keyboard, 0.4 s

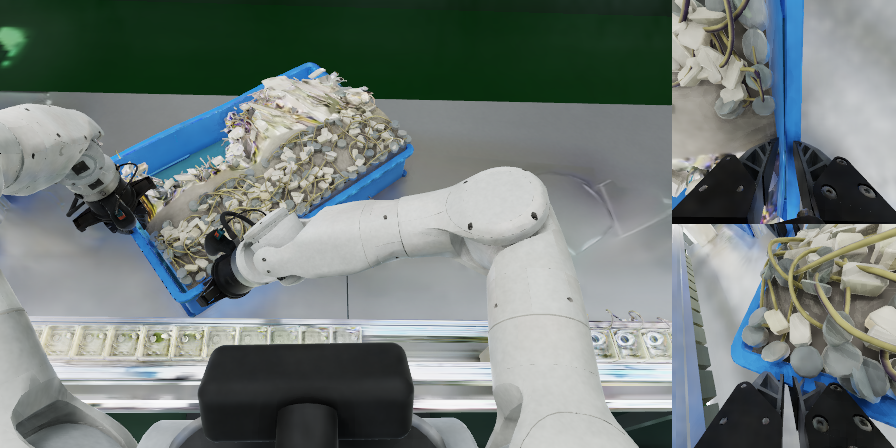R -206 783 354, -61 79 7, 50 32 80, 0. L -364 756 479, 6 100 6, -78 8 -62, 15. Camera 850, 3 84 55, 100 -3 0

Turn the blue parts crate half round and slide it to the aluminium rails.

R> a22 r1 w4 e1 L> a7 r2 w4 i1 e2 x2
